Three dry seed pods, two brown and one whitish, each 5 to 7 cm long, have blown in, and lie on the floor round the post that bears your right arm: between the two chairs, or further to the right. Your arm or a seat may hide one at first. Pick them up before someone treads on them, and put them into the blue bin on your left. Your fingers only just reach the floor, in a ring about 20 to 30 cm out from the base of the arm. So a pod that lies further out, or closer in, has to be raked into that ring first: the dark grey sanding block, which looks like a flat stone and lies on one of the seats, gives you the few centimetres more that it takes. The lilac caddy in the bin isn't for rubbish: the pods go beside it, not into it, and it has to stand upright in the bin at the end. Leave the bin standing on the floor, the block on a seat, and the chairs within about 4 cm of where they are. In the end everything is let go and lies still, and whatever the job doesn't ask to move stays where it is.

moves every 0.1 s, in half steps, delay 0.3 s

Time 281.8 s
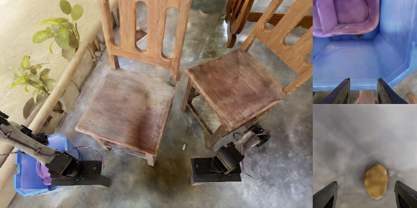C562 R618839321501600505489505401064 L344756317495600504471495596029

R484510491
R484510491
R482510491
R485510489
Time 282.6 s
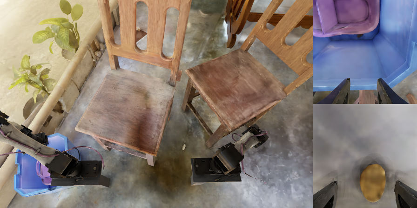C562 R616841320501600504492504400064 L344756317495600504471495596029

R502490502
R504480504502500498500
R509482511506500498500
R519484519508500496500
R538492532510500493500
R542498534510502493500
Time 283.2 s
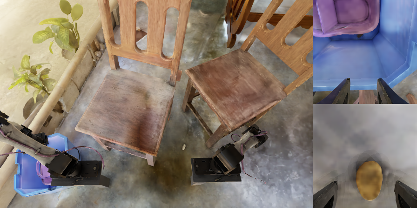C562 R614841319500600503492503400064 L344756317495600504471495596029

R538502532510502493500
R523504521508502496500
R505502510
R494502504
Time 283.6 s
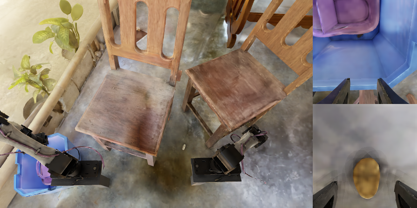C562 R616841320502600505493505400064 L344756317495600504471495596029

R494502502
R492504502
R492504502
R494502502
R494502500
R494502498
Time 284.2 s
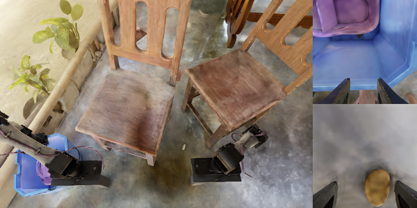C562 R618841322503600506493506400064 L344756317495600504471495596029

R494504498
R496502498
R496504498
R496504496
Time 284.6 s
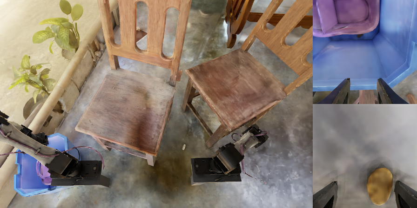C562 R617841322502600508493508401064 L344756317495600504471495596029

R496504496
R496504498
R496504498
R496504498
R496504496
R496504496
R496504496
R494504496
R496502498
R496504496
R496504496
R496502496
R494504498
R494492492500500500523
R493482488498500500522
R495470488498500500512
R510458495
R541460516505500490500
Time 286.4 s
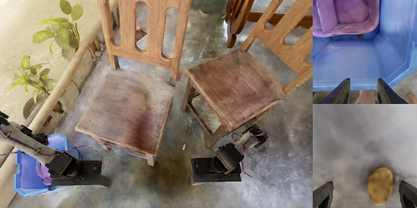C562 R616841321502600507493507401079 L344756317495600504471495596029

R574464538509500484500
R595480553511498479500
R597492556511498479500
R585500549511498483500
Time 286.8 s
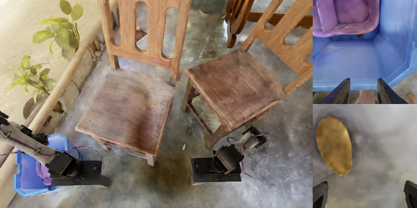C562 R604840313493600502492501400085 L344756317495600504471495596029

R568504536507498486500
R541504518504498492500
R520504505
R504504498
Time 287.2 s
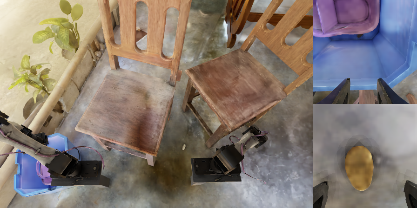C562 R612841318500600506492506401085 L344756317495600504471495596029

R496504496
R496504500
R498504502
R500504504
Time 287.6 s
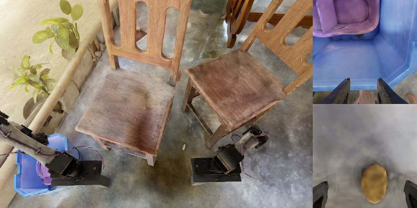C562 R616841320502600507492508401085 L344756317495600504471495596029

R500504504
R498504504
R498504506
R496504504
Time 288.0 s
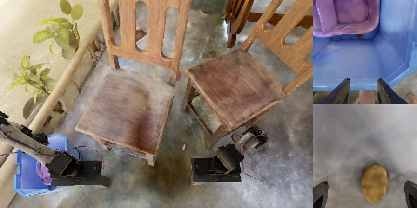C562 R617841321502600507492508401085 L344756317495600504471495596029

R496504504
R496504500
R494504500
R496504500
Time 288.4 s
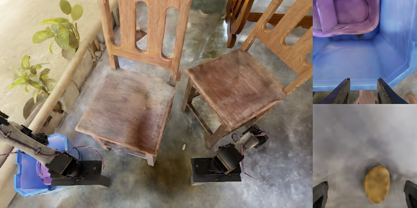C562 R617841322502600507492508401085 L344756317495600504471495596029

R496504500
R496504500
R496504500
R496504498
R496504498
R496504496
R496504496
R496504496
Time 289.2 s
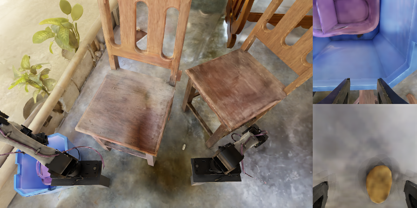C562 R617841322502600507492507401085 L344756317495600504471495596029

R496504496
R496504496
R496504496
R496504496
R496504496
R496504496
R496504496
R496504498
R496504498
R496504496
R496504498
R496504496
R496492498
R496482498
R502466502
R514450509
R540452528504500492500
R577456552511500485500
R606460574515500479500
R612460576515500477500
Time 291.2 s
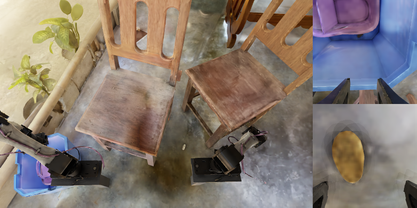C562 R603840313493600501492500400085 L344756317495600504471495596029

R608460574513500479500
R606468574513500481500
R600478570513500481500
R583490557511500485500
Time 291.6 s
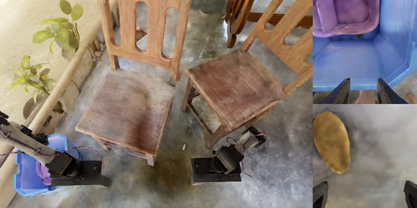C562 R604840313494600502492501400085 L344756317495600504471495596029

R562496542509500490500
R542498530504500494500
R523502517
R515504511
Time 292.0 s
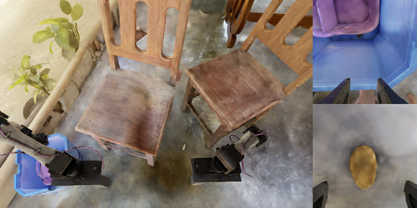C562 R613839319500600506492506401085 L344756317495600504471495596029

R513506511
R517502513
R510502507
hold
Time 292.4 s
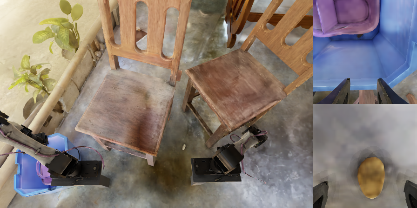C562 R615841320501600507492507401085 L344756317495600504471495596029

R492502496
R494502498
R494502498
R496502498
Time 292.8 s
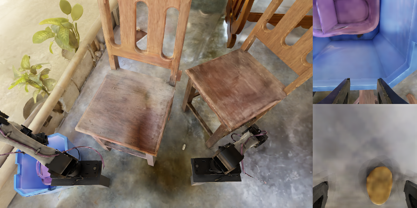C562 R617841322503600507492508401085 L344756317495600504471495596029

hold
hold
hold
hold
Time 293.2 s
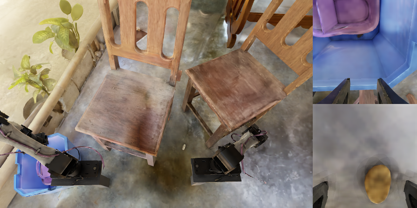C562 R616841322502600507492507401085 L344756317495600504471495596029

hold
R502500502500500500495
R502500502500500500495
R502500502500500500492
R502500502500500500492
R502500500500500500492
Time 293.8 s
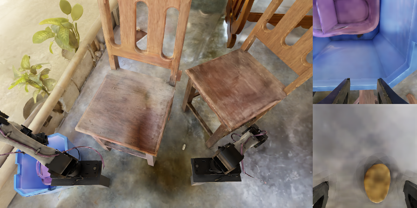C562 R616841321501600507492507401082 L344756317495600504471495596029

R502500500500500500492
R500500500500500500492
R500500500500500500492
R500500500500500500492
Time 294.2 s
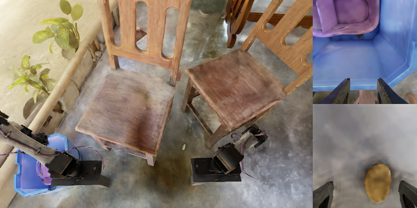C562 R616841322501600507492507401070 L344756317495600504471495596029

R500500500500500500492
R500500500500500500492
R500500500500500500492
R500500500500500500492
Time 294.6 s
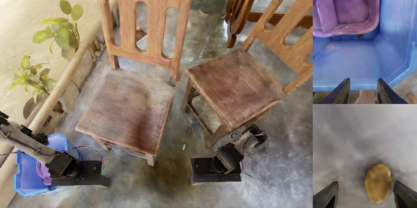C562 R616841322501600506492507401060 L344756317495600504471495596030

R500500500500500500492
R500500500500500500492
R500500500500500500492
R500500500500500500492
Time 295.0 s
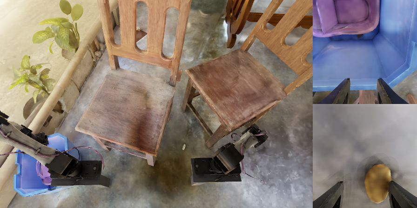C562 R616841322501600506492507401048 L344756317495600504471495596030

R500500500500500500492
R500500500500500500492
R500500500500500500492
R500500500500500500492
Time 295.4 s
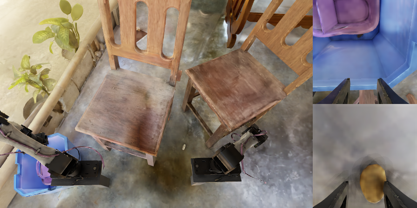C562 R616841322501600506492507401037 L344756317495600504471495596030

R500500500500500500492
R500500500500500500492
R500500500500500500492
R500500500500500500495
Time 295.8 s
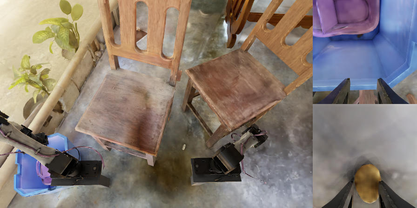C562 R616841322501600506492507401026 L344756317495600504471495596030

R502500500500500500495
R500500500500500500506
hold
hold
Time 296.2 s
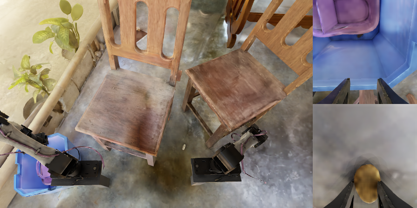C562 R616841322501600506492507401025 L344756317495600504471495596030

hold
R506494502
R512488503
R516476505498500500500
R524464509
R529448516498500498500
R551432527500500496500
R570440542505500490500
R576456546507500486500
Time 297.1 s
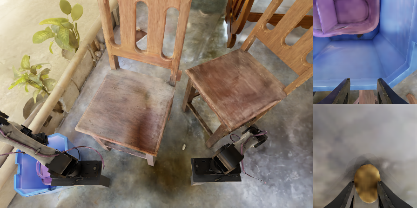C562 R611841318497600503492503400025 L344756317495600504471495596030

R566472540507500486500
R550478529505500490500
R548478529505500490500
R548478529505500490500
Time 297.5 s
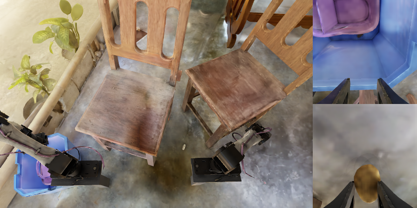C562 R613835319496600502492502400025 L344756317495600504471495596030

R545480527505500490500
R537484522504500492500
R519492511
hold
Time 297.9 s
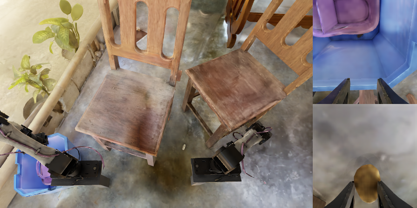C562 R615834321498600503492503400025 L344756317495600504471495596030

R494504496
R494504496
R496504496
R496502496
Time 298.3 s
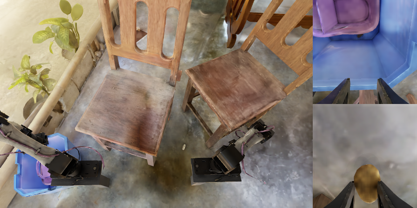C562 R619832323501600505492505400025 L344756317495600504471495596030

R494504496
R494502498
R494502498
R494502496
R494502496
R494502498
R496502498
R496502498
R496502498
R496502498
R496502498
R498486496500502502500 L506492506502508502500
R498470494500506502500 L511482513504516506500
R500440492502510502500 L519466521505530512500
R522414501504514498500 L516448533509540519500
R549398517510518493500 L510444539511544521500
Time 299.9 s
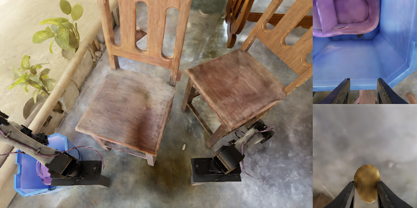C562 R618832322500600504492504400025 L345756317495600503471495596030

R563394526515520489500 L504448536511542521500
R555400523515520489500 L504456532509538519500
R539404514512520493500 L510460529507536518500
R528406510510520497500 L512460531507536518500
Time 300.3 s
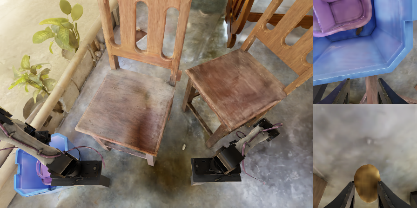C562 R614821317495600501487501401025 L350750320491599507488492599030

R526402509510520499500 L510458531507536518500
R529426514510516497500 L503468524505528514500
R531424514512516497500 L501468524505528514500
R524420509510518499500 L507470522505530516500
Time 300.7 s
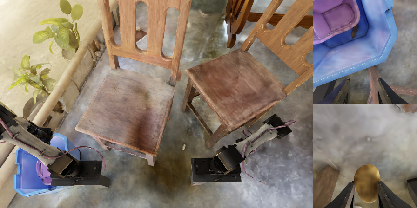C562 R616804316497600504478503402025 L353743324485598512508489599030

R516404503510520501500 L513464525507534516500
R520424507510516499500 L507470522505526514500
R522424507510516499500 L503468526507526516500
R516420505510518501500 L506468528507528516500
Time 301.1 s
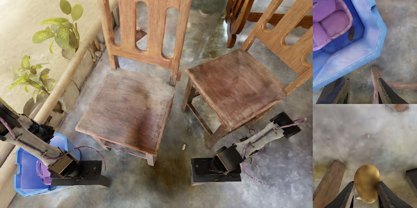C562 R618793315498600506472505404025 L356739326483597516522488597030

R508404498508520502500 L515464527507532518500
R512422503508516500500 L507470524505526514500
R516424505508516500500 L505470524505526516500
R508422500508518502500 L507472524505528516500
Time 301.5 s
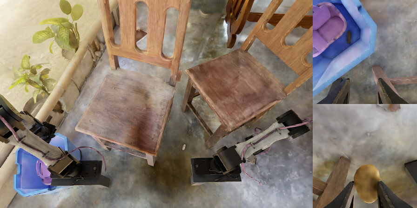C562 R620781314499600508465507407025 L358735329480596520535488593030

R502406494508520504500 L515468527505534518500
R504422498508516504500 L507472524505526516500
R506424500508516504500 L507470524507526516500
R502420500508516504500 L509470525507528516500
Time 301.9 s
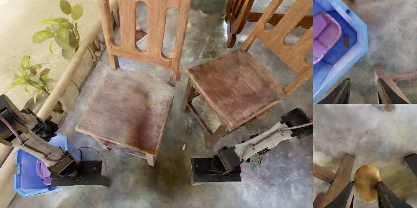C562 R621770313500600510459509409025 L361732332478594525547488587030

R496406494508520504500 L515466527507532518500
R500422496508516504500 L509472527505526516500
R500424498508516504500 L509474527505526516500
R492422496508516508500 L513474525505528516500
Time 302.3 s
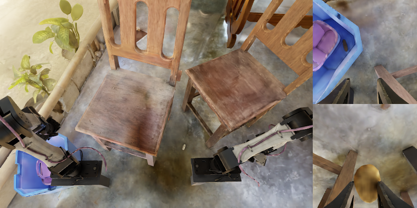C562 R622760312501599511454510412025 L363729334477593528557489581030

R490406493508518508500 L517470525507532518500
R494422496508516506500 L509472523507526516500
R488424497506516506500 L511472525507526516500
R480422499505516510500 L513472527507528516500
